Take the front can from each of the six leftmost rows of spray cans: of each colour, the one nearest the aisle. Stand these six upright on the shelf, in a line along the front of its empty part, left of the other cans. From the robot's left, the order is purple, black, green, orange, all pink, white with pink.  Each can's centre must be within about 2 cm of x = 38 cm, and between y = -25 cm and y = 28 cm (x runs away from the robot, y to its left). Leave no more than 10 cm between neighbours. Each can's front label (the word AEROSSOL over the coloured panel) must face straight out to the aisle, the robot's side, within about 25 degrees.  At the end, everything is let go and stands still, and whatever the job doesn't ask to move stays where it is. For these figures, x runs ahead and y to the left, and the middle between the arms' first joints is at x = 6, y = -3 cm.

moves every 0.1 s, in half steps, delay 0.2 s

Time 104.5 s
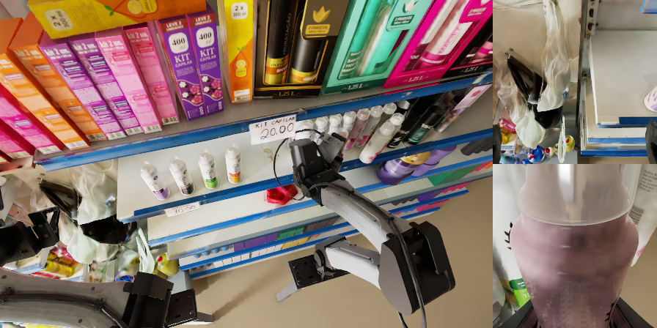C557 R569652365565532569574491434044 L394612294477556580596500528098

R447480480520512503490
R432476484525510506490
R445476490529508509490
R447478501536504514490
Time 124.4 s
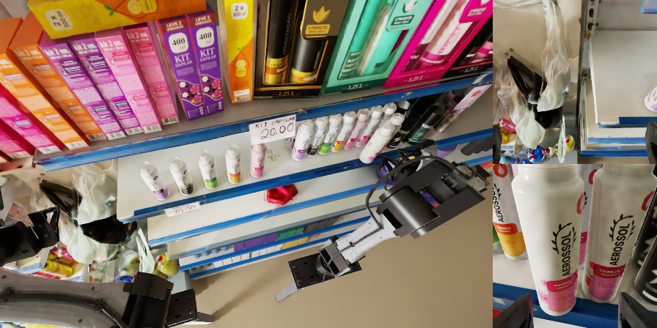C557 R613653366463525590591490540052 L394612294477556580596500528098

R460508499483524529500
R467518500483522529500
R474520512484512524500
R476518522486504520500
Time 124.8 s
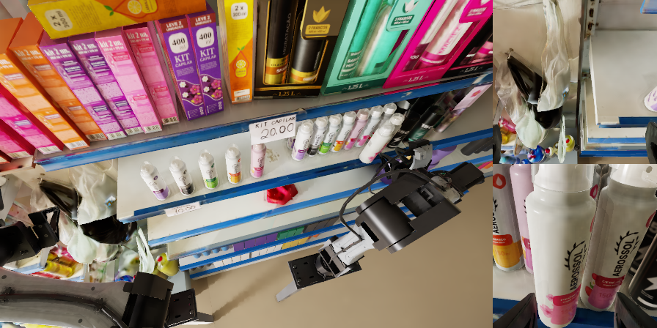C557 R609650366472523593595492531052 L394612294477556580596500528098

R477514524490498512500
R485514518490500508500
R491514517493500505500
R493510517494498501500
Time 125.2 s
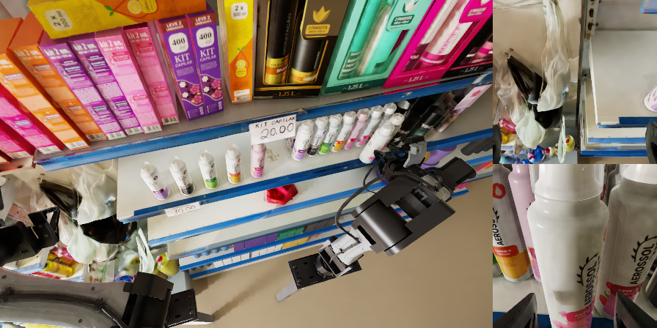C557 R606651369469524592595500532052 L394612294477556580596500528098

R493508519
R495504519496498499500
R494504521496496499500
R497502520
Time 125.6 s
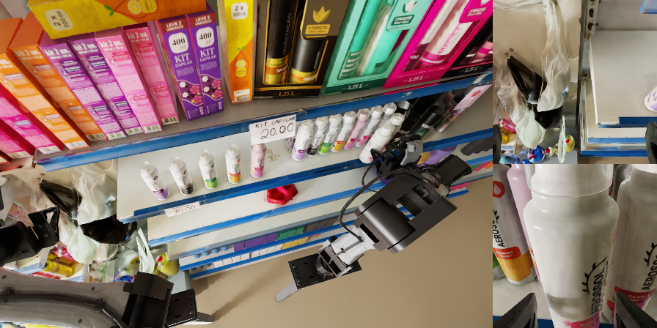C557 R605652371466525591594502534052 L394612294477556580596500528098

R497502516
R496502510
R499504508
R501502506
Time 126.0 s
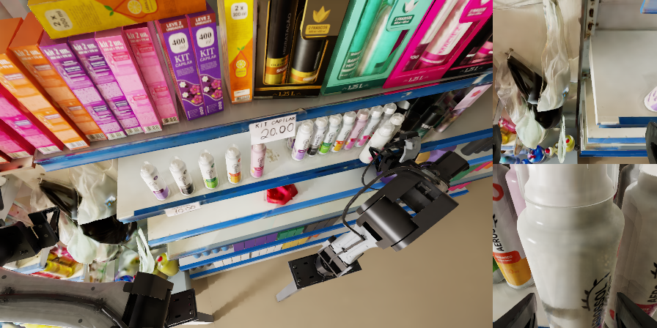C557 R604652373464525590593502536052 L394612294477556580596500528098

R501502506
R501502506
R501502504
hold
hold
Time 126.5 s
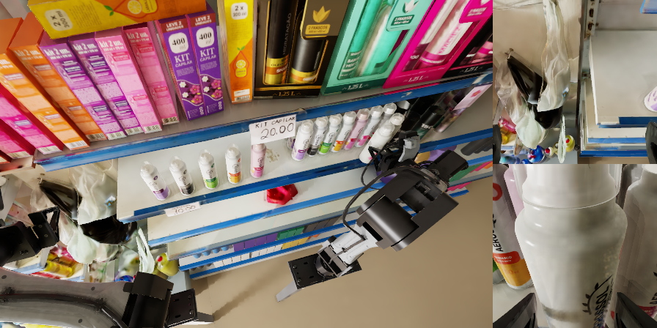C557 R604652373464526590593502536052 L394612294477556580596500528098

hold
hold
hold
R498498500500500498460
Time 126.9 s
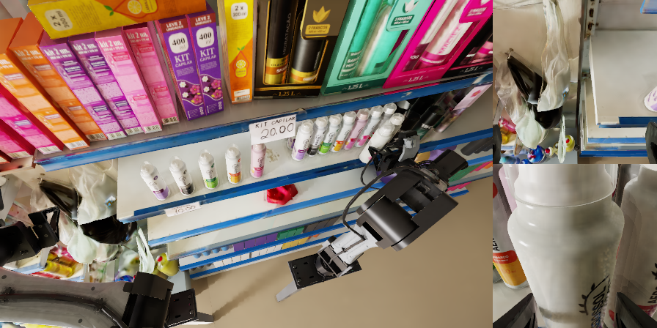C557 R604653373465527590593502535052 L394612294477556580596500528098

R498498500500500498460
R498498500500500500460
R498498500500500500460
R498498500500500500460
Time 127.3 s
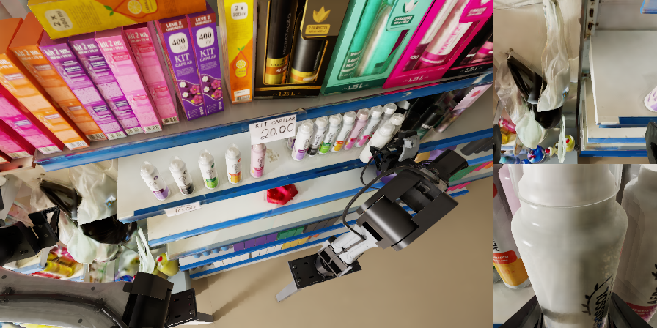C557 R604653373465527590593502535043 L394612294477556580596500528098

R498492500
R498486500
R498480500
R498474498
R498474498
